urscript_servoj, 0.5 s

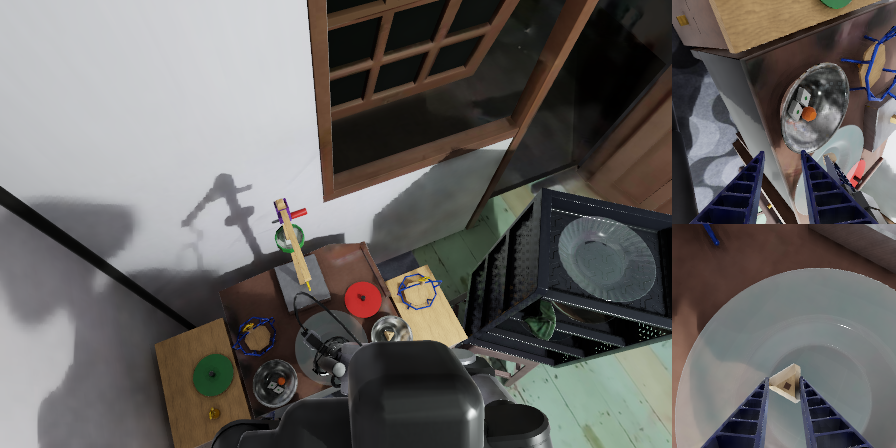R joints -40 -8 78 -73 -12 50 -50, 272 115 21, 33 38 -86, 76 -64 1, 28. L joints 47 49 -41 -124 -55 37 -90, 80 253 97, 57 5 -82, 82 7 57, 34. Camera 48 59 1342, 46 -1 -89, -4 -100 -1
servoj([-0.7042, -0.1339, 1.3670, -1.2805, -0.2167, 0.8769, -0.8801]) # right
rq_move(186) # right
servoj([0.8287, 0.8536, -0.7131, -2.1683, -0.9681, 0.6522, -1.5729]) # left
rq_move(170) # left

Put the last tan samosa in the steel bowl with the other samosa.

servoj([-0.7367, -0.2011, 1.3409, -1.5026, -0.2508, 1.0434, -0.8675]) # right
rq_move(202) # right
